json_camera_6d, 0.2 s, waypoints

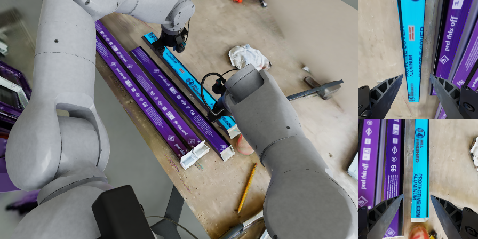R 138 -27 768, -8 16 98, 80 -57 16, 58. L -48 -267 897, -13 27 95, -81 52 -26, 58. Camera 735, 0 -48 -88
{"right": {"position": [0.138, -0.027, 0.768], "rotation": [-0.590, -0.803, 0.084, 0.803, -0.574, 0.162], "gripper": 0.058}, "left": {"position": [-0.048, -0.267, 0.897], "rotation": [0.569, 0.808, -0.153, -0.812, 0.523, -0.259], "gripper": 0.058}}

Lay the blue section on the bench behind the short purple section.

{"right": {"position": [0.118, -0.028, 0.723], "rotation": [-0.594, -0.801, 0.080, 0.801, -0.579, 0.155], "gripper": 0.072}, "left": {"position": [-0.068, -0.268, 0.852], "rotation": [0.592, 0.792, -0.150, -0.805, 0.571, -0.162], "gripper": 0.072}}
